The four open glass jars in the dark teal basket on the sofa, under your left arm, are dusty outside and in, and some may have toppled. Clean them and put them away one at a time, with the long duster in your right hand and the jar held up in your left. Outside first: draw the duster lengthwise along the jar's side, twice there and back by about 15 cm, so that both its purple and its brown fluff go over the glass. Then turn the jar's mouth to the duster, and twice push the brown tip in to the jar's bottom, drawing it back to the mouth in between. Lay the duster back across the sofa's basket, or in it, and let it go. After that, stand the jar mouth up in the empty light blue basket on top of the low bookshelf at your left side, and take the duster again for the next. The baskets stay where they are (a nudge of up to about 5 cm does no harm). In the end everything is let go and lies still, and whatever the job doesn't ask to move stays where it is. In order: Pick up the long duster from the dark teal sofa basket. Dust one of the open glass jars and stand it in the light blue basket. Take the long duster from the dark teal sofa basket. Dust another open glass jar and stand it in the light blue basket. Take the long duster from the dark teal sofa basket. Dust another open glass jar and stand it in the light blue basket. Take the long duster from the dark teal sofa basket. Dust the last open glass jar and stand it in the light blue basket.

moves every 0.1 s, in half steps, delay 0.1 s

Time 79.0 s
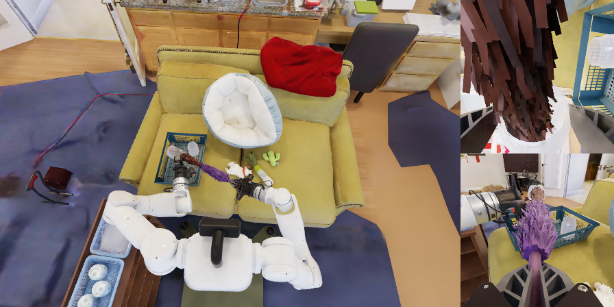C560 R501797377419536547550500587005e579785267 L430797422486500599500600500064e389743328

R588502450
R588502450
R569504462
R548506474
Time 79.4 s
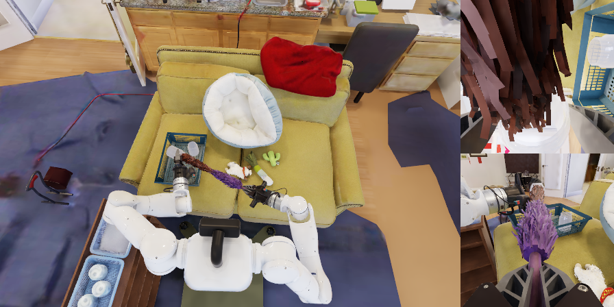C560 R517796367419536547550499587005e583779255 L430797422486500599500600500064e389743328

R511504493
R487502507
R456500524
R439498534
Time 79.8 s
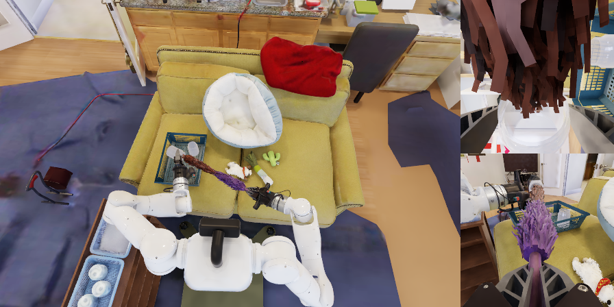C560 R518798367420537547551500586005e583778254 L430798422486500599500600500064e389743328

R425494541
R422492543e471536561
R429494539e471532555
R439492534
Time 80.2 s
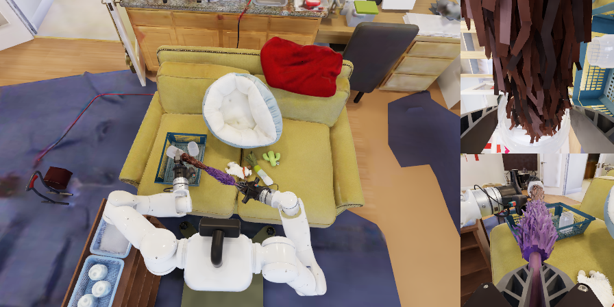C560 R505798375420537547551500586005e580783263 L430798422486500599500600500064e389743328

R458496526
R469496517
R485498509
R494498505
